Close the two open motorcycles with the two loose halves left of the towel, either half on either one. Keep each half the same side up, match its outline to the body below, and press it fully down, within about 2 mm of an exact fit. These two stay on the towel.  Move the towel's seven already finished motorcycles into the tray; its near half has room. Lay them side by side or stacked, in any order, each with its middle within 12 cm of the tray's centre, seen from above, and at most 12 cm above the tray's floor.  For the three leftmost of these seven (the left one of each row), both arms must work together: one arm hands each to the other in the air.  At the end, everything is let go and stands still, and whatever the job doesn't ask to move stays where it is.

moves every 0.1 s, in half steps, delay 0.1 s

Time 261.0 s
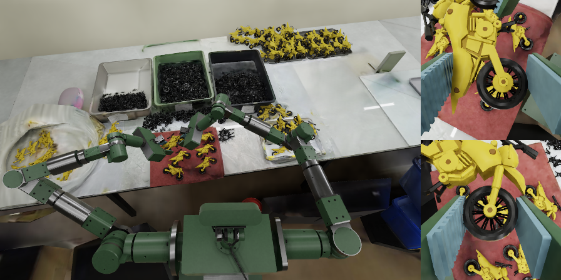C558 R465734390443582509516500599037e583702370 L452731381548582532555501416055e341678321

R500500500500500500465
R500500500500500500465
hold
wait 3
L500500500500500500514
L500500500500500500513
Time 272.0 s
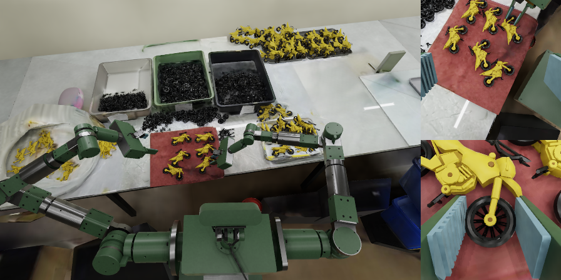C558 R501784390443582507513500599037e623702371 L438707372548582532555501416086e335676308

R500430500
R529412505500510500490
R560410509500522500490
R572410515502526499490
R573408512503524500490
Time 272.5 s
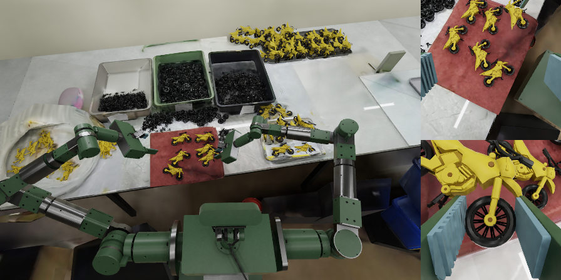C558 R509766391444582513523501597037e630690367 L438707372548582532555501416086e335676308

R571408510501524502490
R573408512500526500490
R573410512502526499490
R573408512503524500490
R541446506501514502490
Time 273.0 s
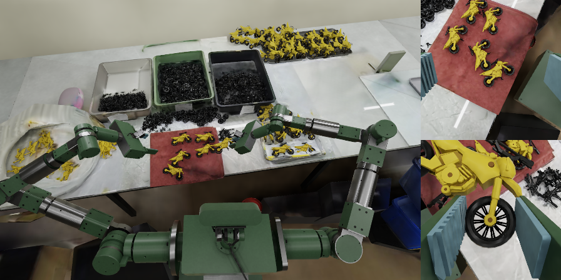C558 R528742394449582526545500589037e644673356 L438707372548582532555501416086e335676308

R510484503
hold
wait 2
R513500507e510504497
R549502530500504500490e536516487
R597508556501508502490e572532472
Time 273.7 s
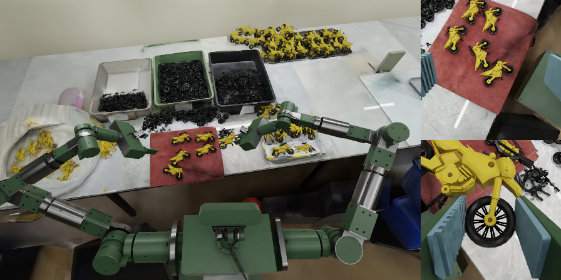C558 R534738395450582528549500587037e651671351 L438707372548582532555501416086e335676308

R643516573500512503490e600546453
R686528576500516503490e618558433
R718542568500520503490e626566412
R739556547498520501490e622570393
R748564522497520500490e612568377
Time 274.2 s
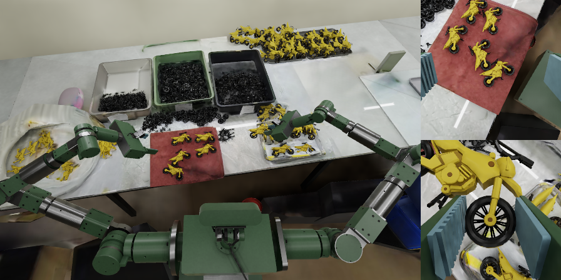C558 R578745412452581534558500581037e676684335 L438707372548582532555501416086e335676308

R741568497497520500490e594562371
R720568476497518500490e576552373
R687560463499516498490e556542386
R639546463499512498490e537530411
R583528473497506500490e519516447
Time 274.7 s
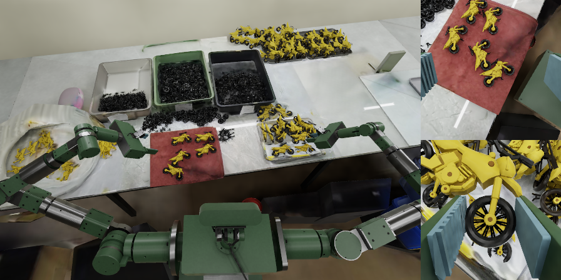C558 R634761409459582540570500572037e697697306 L438707372548582532555501416086e335676308

R531512488e507506479
R505502496
hold
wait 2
R501512502
R501524502
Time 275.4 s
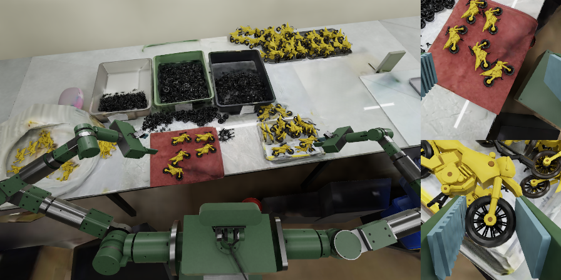C558 R641764406460583539571501571037e699699300 L438707372548582532555501416086e335676308

R500530500502502499490
R500530500
R499520498
R500520500
R500526500
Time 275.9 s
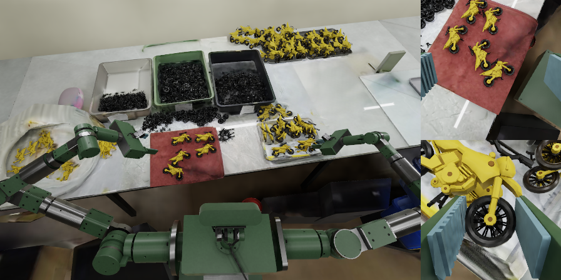C558 R641770407460582540571500570037e699700300 L438707372548582532555501416086e335676308

R500528500
R500528500
R499530498
R499530498
R500520500
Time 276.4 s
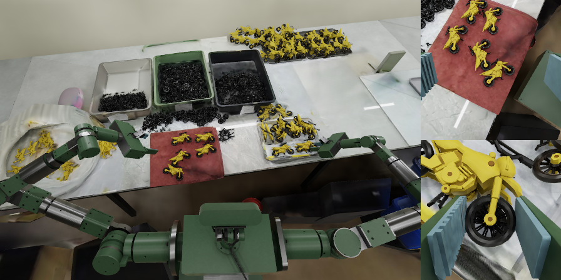C558 R641778407461582541571500570037e699702301 L438707372548582532555501416086e335676308

R500508500500500500514
R499502498500500500509
R499500498500500500505
hold
hold
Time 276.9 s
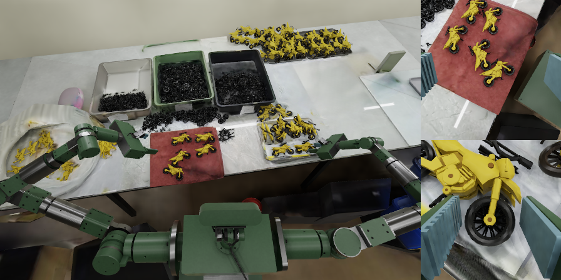C558 R640779407460582540571500570046e699702301 L438707372548582532555501416086e335676308

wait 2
R500478500
R500456500
R471432502500496500504
R443418501500492500500
R428410503503490500500
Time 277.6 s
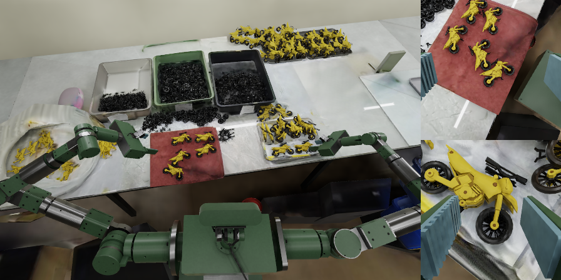C558 R637770406460583539570500571049e699700302 L438707372548582532555501416086e335676308

R427410501502490499500
R427410501500492500500
R430410501500492500500
R430410501502490499500
R427410501502490499500
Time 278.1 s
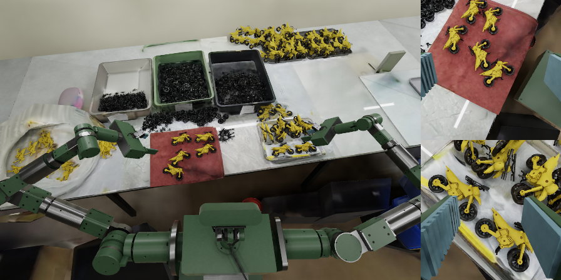C558 R618746407457583536564500576049e694692311 L438707372548582532555501416086e335676308

R427410501500490500500
R429412500501490502500
R459448499
R487486500
hold
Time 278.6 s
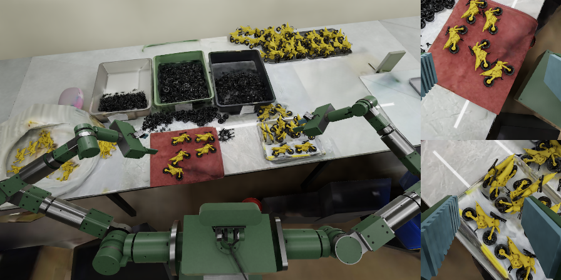C558 R603727407454582534558499581049e688684319 L438707372548582532555501416086e335676308

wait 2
R492506506499502498500e493496511
R463522524499502496500e475492540
R422546543498502491500e449492575
R382570554497500490500e421494607
R344588553500498490500e396502624
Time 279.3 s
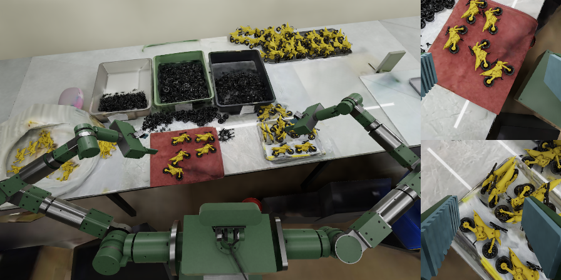C558 R592734413458584534560498580049e679684330 L438707372548582532555501416086e335676308

R310602542502496493500e373514630
R284612522502492496500e353530627
R267614494500488500500e340544614
R265608465499486506500e337552594
R278596442500486510500e347554571
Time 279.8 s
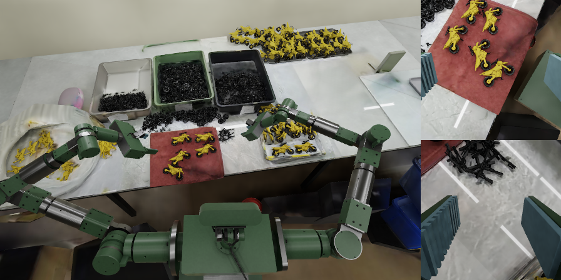C558 R540761420459585533557496582049e646690360 L438707372548582532555501416086e335676308

R308578432500486510500e367550548
R351556436499488508500e397542530
R413532456499492506500e438526515
R466512483e476510506
R493502498
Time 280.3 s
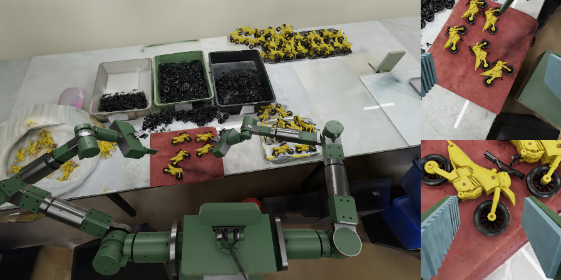C558 R502776406450582529550500587049e619700371 L438707372548582532555501416086e335676308

hold
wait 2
R498512504
R496522508
R496520505
R497520502
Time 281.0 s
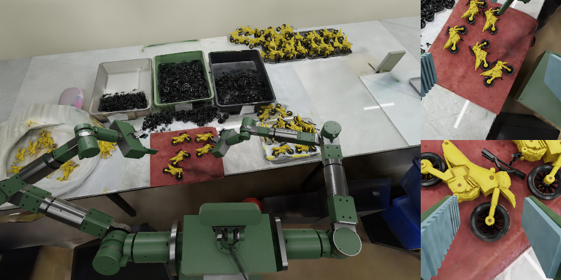C558 R502779408450582529550500587049e618702371 L438707372548582532555501416086e335676308

R498526501
R499530498
R500518497
R499506498497500500460
R500502500497500500460
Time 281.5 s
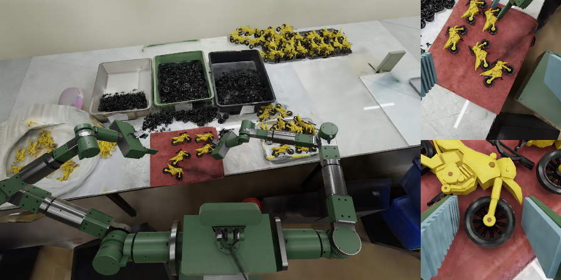C558 R501784408450582529550500587043e617705372 L438707372548582532555501416086e335676308

R500500500500500500465
R500500500500500500465
R500500500500500500465
R500466500
R500430500
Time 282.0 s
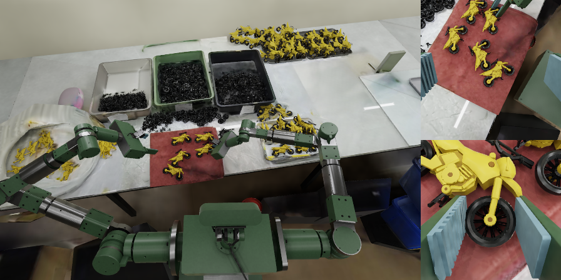C558 R502783408451582528550500587037e618703371 L438707372548582532555501416086e335676308

R523412484501504502490
R551410468500508500490
R563408466500510500490
R563408466502510499490
R561410465502510499490
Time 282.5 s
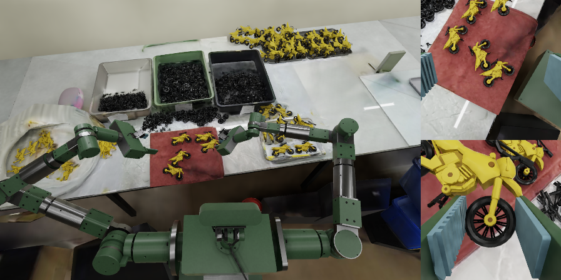C558 R511761402452582531555501584037e627689367 L438707372548582532555501416086e335676308

R561408465501510502490
R561408465501508502490
R561408465500510500490
R535446480500506500490
R510482497
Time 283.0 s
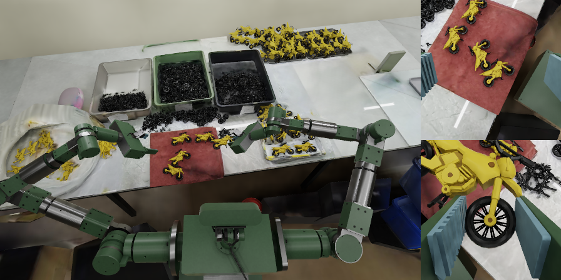C558 R526739392455582535562501579037e641674358 L438707372548582532555501416086e335676308

hold
hold
hold
R511504507e510504497
R544510524e540516489
R589522542498504501490e577534475
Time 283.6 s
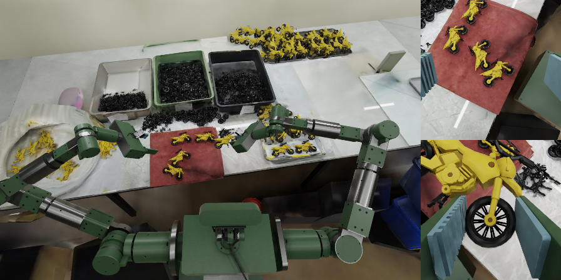C558 R529738393454582535561500579037e645674355 L438707372548582532555501416086e335676308

R629534554500508503490e608550456
R661548554500508503490e626562437
R687560547498508501490e633568417
R697570532497510500490e629568399
R695574513497512500490e615562387
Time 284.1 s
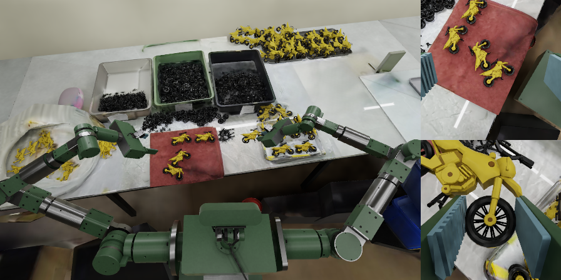C558 R568750406456582537565501576037e673687341 L438707372548582532555501416086e335676308

R683572497499512498490e597554384
R657564484499510498490e575542391
R621550479499508498490e552530411
R572532485e528516445
R528514493e511506479
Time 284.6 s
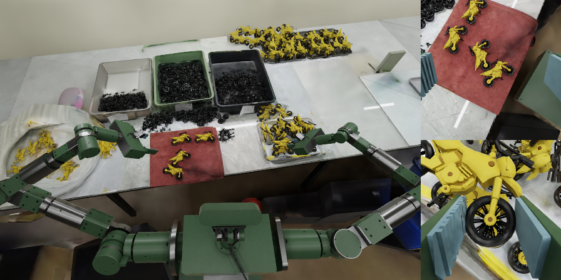C558 R607766404460583539570500571037e693699316 L438707372548582532555501416086e335676308

R504502499
hold
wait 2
R502512499
R502522499
R502522499
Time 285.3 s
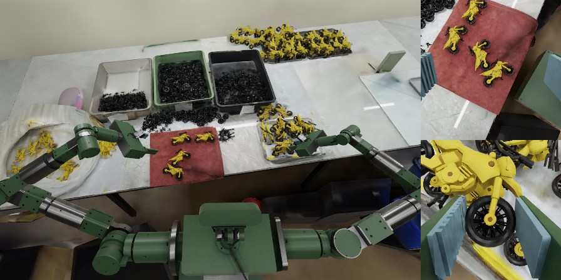C558 R609768403460583540571500571037e694700314 L438707372548582532555501416086e335676308

R502524499
R500528500
R499530498
R499528498
R500514500500500500514
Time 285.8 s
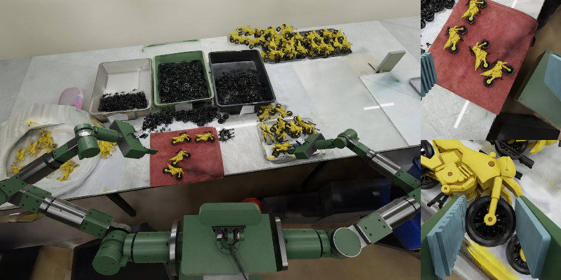C558 R609774403460583540571500571037e694701314 L438707372548582532555501416086e335676308

R500504500500500500509
R500500500500500500505
hold
hold
hold
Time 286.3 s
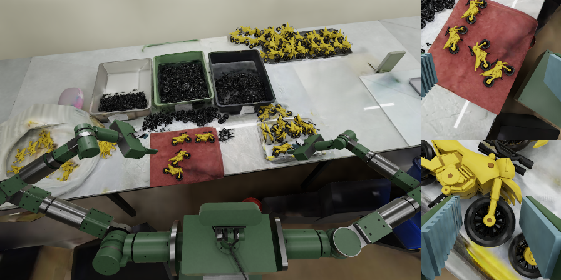C558 R609776403460583539571500571046e694702314 L438707372548582532555501416086e335676308

hold
R500478500
R500456500
R473434498500484500504
R447424491500468500500
R436420489500462500500
R436420489500462500500
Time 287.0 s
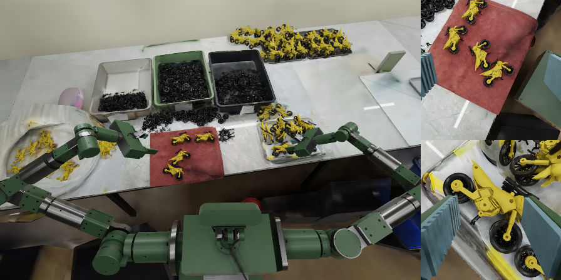C558 R603764401456583534561501579049e693699317 L438707372548582532555501416086e335676308

R434420490501462502500
R434420490501462502500
R462454494500478500500
R489486499
hold
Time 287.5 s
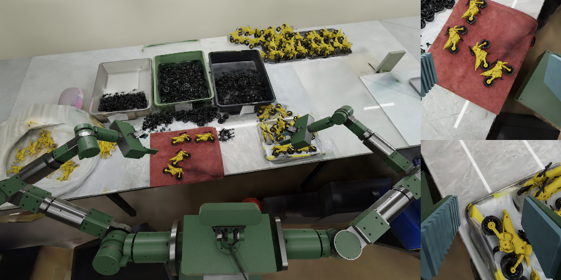C558 R588745399446582519534500594049e686694328 L438707372548582532555501416086e335676308

hold
hold
R495502504e495500506
R479504516500498500500e484500522
R457508529500494497500e467498546
R434512539500492497500e448498566
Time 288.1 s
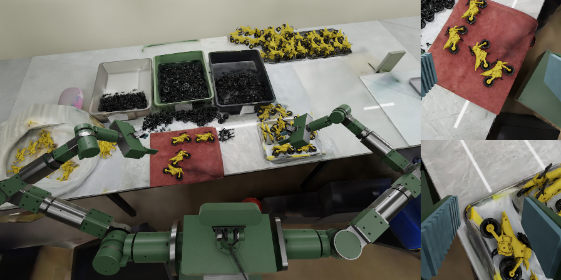C558 R586746401447583518533500594049e683694332 L438707372548582532555501416086e335676308

R409516546502490496500e431502581
R384522550502488496500e410506593
R362528547500484497500e391510598
R341534540502482499500e374516598
R320540529502482499500e356524592
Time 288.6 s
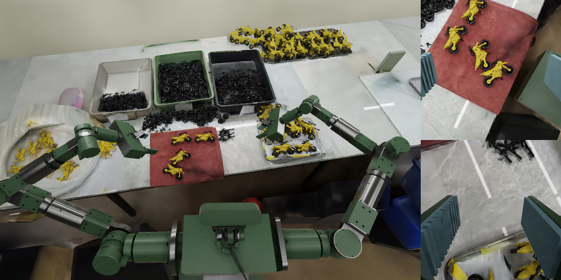C558 R558752414448584514523498597049e660696353 L438707372548582532555501416086e335676308

R303544514502482499500e339530583
R290546494500480500500e326534570
R284548470500480500500e320538552
R281548450498480501500e316540534
R286544431497480502500e319540515
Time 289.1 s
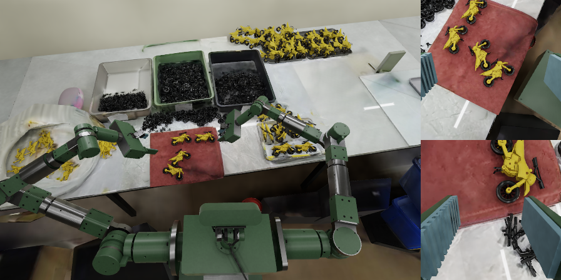C558 R506763414447584506507497600049e618704371 L438707372548582532555501416086e335676308

R297542415497482502500e327538496
R309536401498482504500e338534481
R326530394498484504500e353530470
R350524396497486502500e369526462
R374518400497488502500e390522459
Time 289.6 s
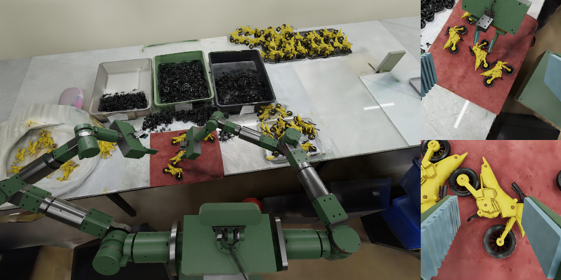C558 R460772394444583497493499600049e580712369 L438707372548582532555501416086e335676308

R401514415498490501500e413516464
R430510436498492501500e439510471
R461504460e466506483
R486502485e491502495
R498500497
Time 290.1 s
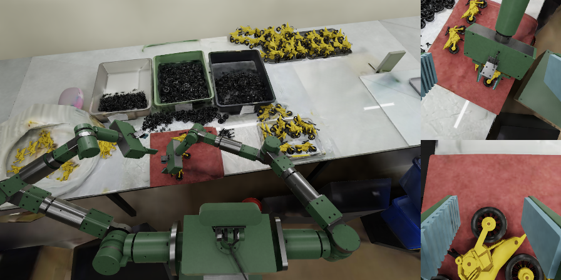C558 R437775375443582491485500599049e559716361 L438707372548582532555501416086e335676308

hold
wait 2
R499512498
R500524497
R500522497
R499522498
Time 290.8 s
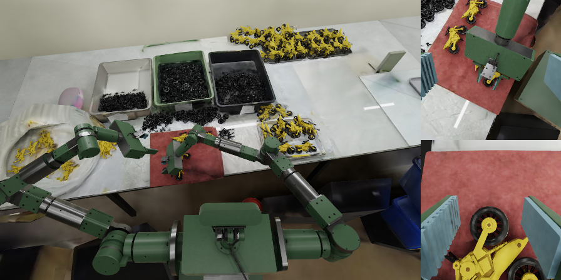C558 R437778375443582491486501599049e559718361 L438707372548582532555501416086e335676308

R500526500
R499528498
R500524500
R500512500501500502460e506516501
R500504500501500502460
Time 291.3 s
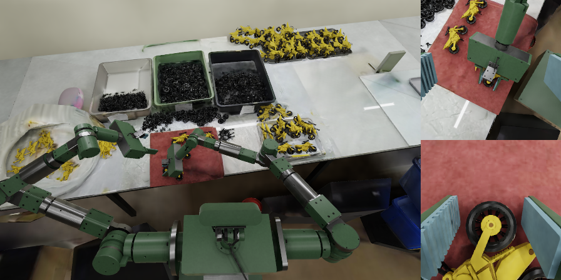C558 R437783375443582491486501599049e559721360 L438707372548582532555501416086e335676308

R502502499500500500464
R502500499500500500465
R500500500500500500465
R500464500
R500430500
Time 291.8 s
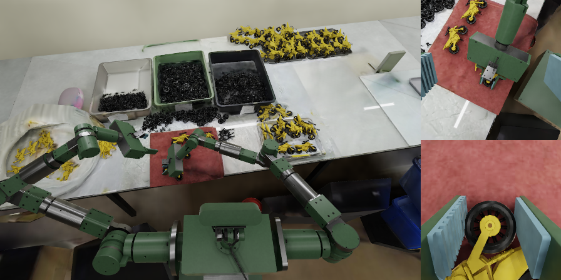C558 R437783375443582492486500599037e560721361 L438707372548582532555501416086e335676308

R529412505500488500490
R560410509500478500490
R571410516500478500490
R572410515500478500490
R571410513500478500490
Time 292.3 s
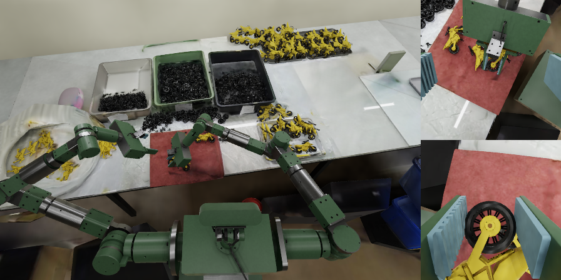C558 R449761377445582483471501596037e568711365 L438707372548582532555501416086e335676308

R571410513500478500490
R570408512500478503490
R570408512500478503490
R542448508500488500490
R511486504
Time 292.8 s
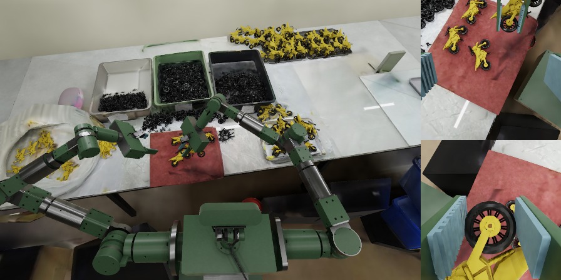C558 R466739379449581472452500588037e577701368 L438707372548582532555501416086e335676308

hold
hold
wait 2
R512502509e507500502
R548510536503498498490e532500508
R598520571506496495490e562498515
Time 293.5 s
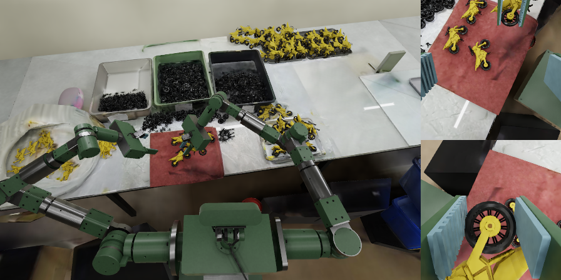C558 R469738381449581472451500587037e580700368 L438707372548582532555501416086e335676308

R646528597507494492490e593498519
R690534608505492491490e619500516
R728536607505492491490e643500511
R757536596502492493490e661502499
R777536573499492496490e670502484
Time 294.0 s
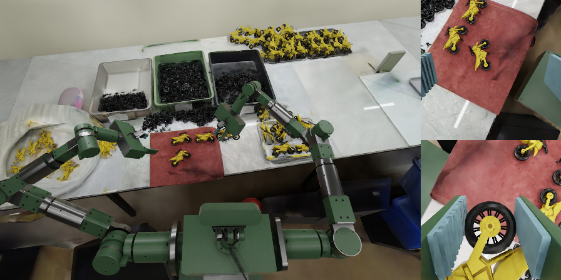C558 R515746405457586473444498583037e608700371 L438707372548582532555501416086e335676308

R784532545498492497490e671502468
R782528516494490499490e664504453
R766524490494490502490e651504443
R740520470494494505490e638504436
R706514456493496508490e616504435
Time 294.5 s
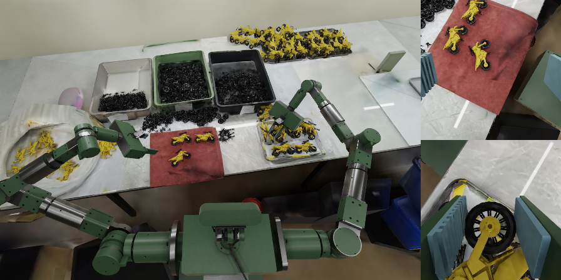C558 R586754411461585466435501576037e648700362 L438707372548582532555501416086e335676308

R666510452493496508490e590504440
R620506459495496506490e563502454
R569502474e536500472
R525500490e514500489
R505500496
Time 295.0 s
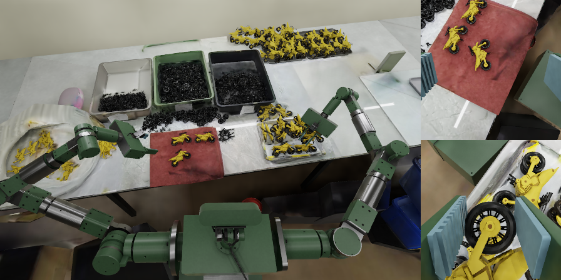C558 R619756402458582461433500574037e668701350 L438707372548582532555501416086e335676308

hold
hold
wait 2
R498530501e500514503
R498582501e504538502
R502594499e504542502
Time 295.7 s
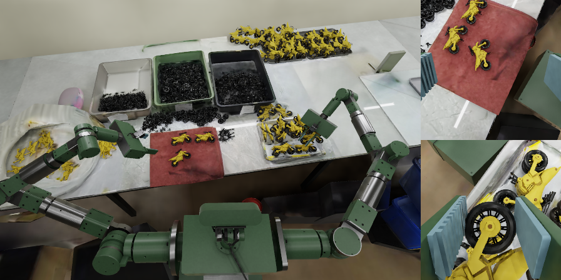C558 R619760402457582461432500574037e668702349 L438707372548582532555501416086e335676308

R503550498e503522500
R502512499
hold
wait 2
R499508498498500501490
R499518498
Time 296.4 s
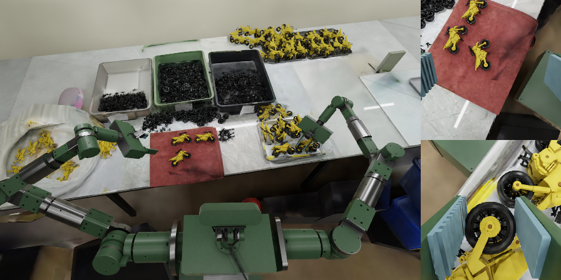C558 R619770401458582461432501574037e669708349 L438707372548582532555501416086e335676308

R500526500
R500528500
R500520500
R500508500500500500514
R500502500500500500509
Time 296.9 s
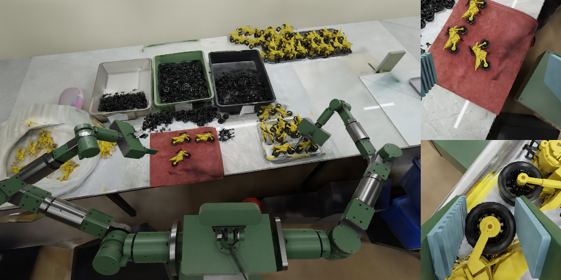C558 R619775401457581460432500573038e669710349 L438707372548582532555501416086e335676308

R500500500500500500505
hold
hold
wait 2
R500478500
R500456500
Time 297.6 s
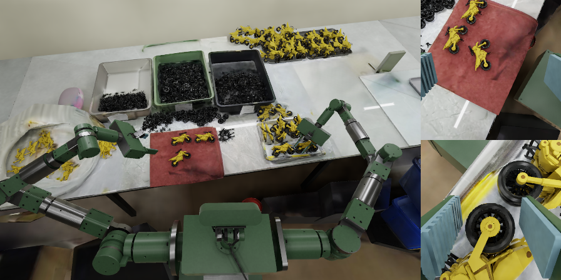C558 R619775401457581460432500573046e669709349 L438707372548582532555501416086e335676308

R476436486500516500504
R452424474500534500500
R448420469501538502500
R450420468501538502500
R450420468501538502500
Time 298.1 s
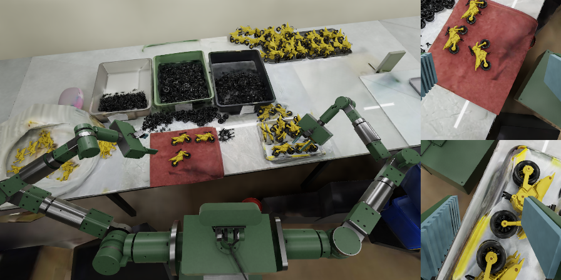C558 R610757396450581471452502587049e677703341 L438707372548582532555501416086e335676308

R448420469501536502500
R471452482503520500500
R495486496
hold
hold
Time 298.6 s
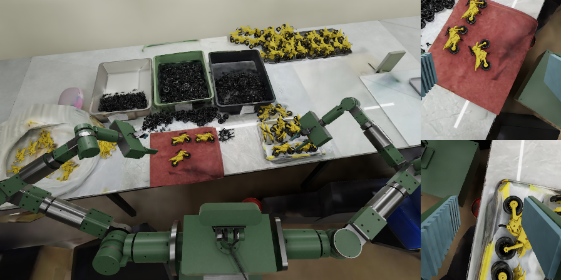C558 R601745391444581482469500595049e682697334 L438707372548582532555501416086e335676308

hold
R494502502499502498500e496500505
R478510514498504497500e485498519
R455518530498508494500e470498536
R431526541497512492500e455498550
R407534550497516490500e441496564
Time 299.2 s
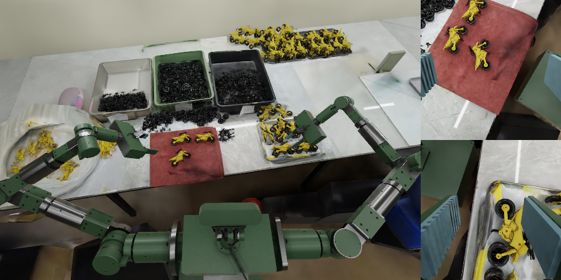C558 R595747396446583484474502597049e677697339 L438707372548582532555501416086e335676308

R385542554499518488500e424496572
R365546554499520488500e408498577
R350548551500522490500e393498578
R335550545503522490500e381500575
R322550535504520492500e372502570
